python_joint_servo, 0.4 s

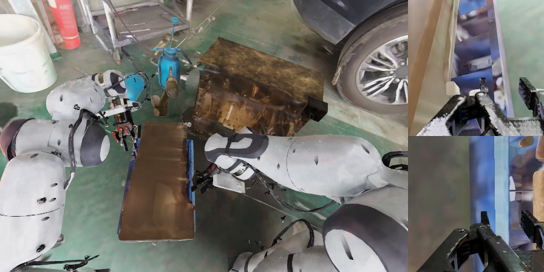R joints 26 -9 -9 -158 44 134 -24, 301 -110 128, -24 48 -84, 2 87 49, 44. L joints -9 53 8 -69 -23 67 12, 508 184 126, -80 -23 -55, 2 91 -41, 44. Camera 3 0 920, 58 -16 -80, -9 -99 14
right.servo_j([0.447, -0.160, -0.158, -2.763, 0.776, 2.335, -0.411])
right.gripper.move(0.044)
left.servo_j([-0.161, 0.927, 0.141, -1.197, -0.398, 1.167, 0.208])
left.gripper.move(0.044)

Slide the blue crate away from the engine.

right.servo_j([0.474, -0.105, -0.143, -2.756, 0.851, 2.376, -0.455])
left.servo_j([-0.171, 0.934, 0.135, -1.226, -0.401, 1.212, 0.211])
